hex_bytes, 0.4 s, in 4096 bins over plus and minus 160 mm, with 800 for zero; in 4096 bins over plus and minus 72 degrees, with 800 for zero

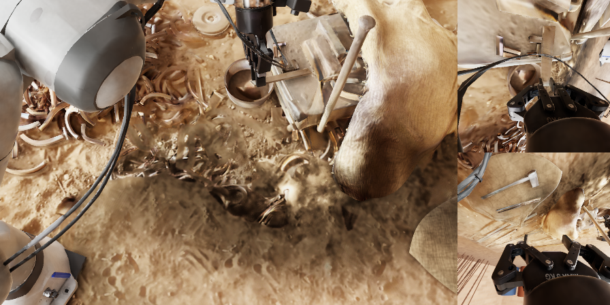R 531 513 188, 17 87 47, -95 1 33, 88. L 85 824 528, 12 85 -50, 27 -52 -81, 23. Camera 907, 2 92 39, 100 -2 0

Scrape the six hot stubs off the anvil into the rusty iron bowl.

8008008008008008000007C47886389828037D6FFF
